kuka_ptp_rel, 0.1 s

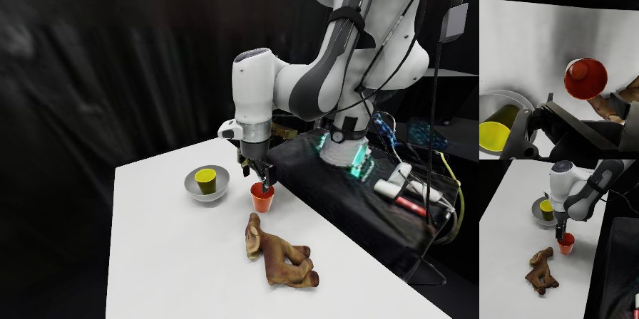R joints 3 7 -5 -148 3 153 -8, 441 -9 114, -1 2 -100, -6 100 2, 88. Camera 658 283 456, -41 -72 -57, -85 52 -5

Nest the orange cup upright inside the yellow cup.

PTP_REL {A1 0.22, A2 0.17, A3 0.08, A4 -0.07, A5 -0.10, A6 0.02, A7 1.04}
GRIP(88.8)
